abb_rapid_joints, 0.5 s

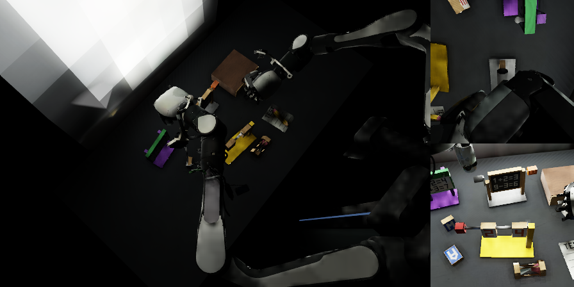R joints -39 -69 88 -81 52 -59, 485 -169 22, 16 1 -99, -5 100 0, 24, tips -48 -97 65, -48 -47 70, -30 -74 2, -42 -74 -12, -52 -71 -29. L joints 17 -68 70 66 46 -12, 542 119 171, 3 -26 -97, 100 9 0, 31, tips 11 -97 78, 11 -41 79, 18 -73 14, 36 -72 6, 55 -70 -2. Camera 239 317 1011, 19 -21 -96, -76 -65 0
T_ROB_R: MoveAbsJ [-39.3,-69.4,87.8,-81.4,51.7,-58.5], vmax, fine, tool0;
T_ROB_R: g_MoveTo 23.7;
T_ROB_R: Set_thumb [-48.2,-96.6,65.2];
T_ROB_R: Set_index [-48.1,-46.9,69.7];
T_ROB_R: Set_middle [-29.9,-74.4,2.2];
T_ROB_R: Set_ring [-41.6,-73.6,-11.5];
T_ROB_R: Set_little [-52.2,-71.3,-29.4];
T_ROB_L: MoveAbsJ [17.0,-67.7,69.7,66.0,46.1,-11.5], vmax, fine, tool0;
T_ROB_L: g_MoveTo 30.5;
T_ROB_L: Set_thumb [10.6,-97.3,77.8];
T_ROB_L: Set_index [11.2,-41.0,78.9];
T_ROB_L: Set_middle [18.4,-73.0,14.5];
T_ROB_L: Set_ring [36.4,-72.3,5.6];
T_ROB_L: Set_little [55.3,-70.4,-1.8];

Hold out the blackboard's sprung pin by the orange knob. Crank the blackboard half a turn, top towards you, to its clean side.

T_ROB_R: MoveAbsJ [-32.8,-63.1,81.2,-87.7,50.9,-50.8], vmax, fine, tool0;
T_ROB_R: g_MoveTo 38.3;
T_ROB_R: Set_thumb [-48.1,-99.0,65.7];
T_ROB_R: Set_index [-48.1,-44.7,70.4];
T_ROB_L: MoveAbsJ [17.1,-67.7,70.1,65.8,45.1,-11.1], vmax, fine, tool0;
T_ROB_L: g_MoveTo 37.6;
T_ROB_L: Set_thumb [10.6,-97.1,77.8];
T_ROB_L: Set_index [11.2,-41.5,78.8];
